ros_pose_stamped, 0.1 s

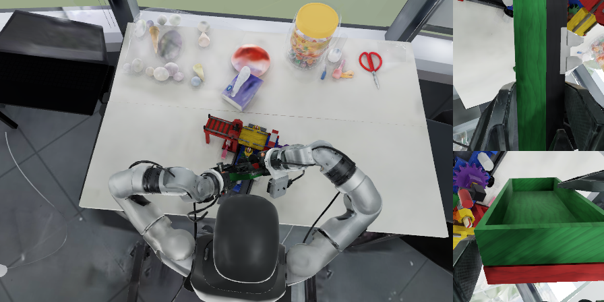R 250 -11 213, 12 59 -80, -48 74 47, 85. L 227 29 195, 50 -50 -71, 87 29 40, 36. Camera -41 37 993, 39 2 -92, 9 -100 2
right_pose: {position: {x: 0.2496, y: -0.0114, z: 0.2132}, orientation: {x: -0.217, y: 0.923, z: 0.288, w: 0.135}}
right_gripper: {position: 0.0850}
left_pose: {position: {x: 0.2273, y: 0.0294, z: 0.1947}, orientation: {x: 0.593, y: 0.709, z: -0.033, w: 0.380}}
left_gripper: {position: 0.0361}

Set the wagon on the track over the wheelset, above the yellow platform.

right_pose: {position: {x: 0.2454, y: -0.0235, z: 0.2319}, orientation: {x: -0.220, y: 0.922, z: 0.289, w: 0.132}}
right_gripper: {position: 0.0851}
left_pose: {position: {x: 0.2273, y: 0.0293, z: 0.1947}, orientation: {x: 0.593, y: 0.709, z: -0.033, w: 0.380}}
left_gripper: {position: 0.0223}
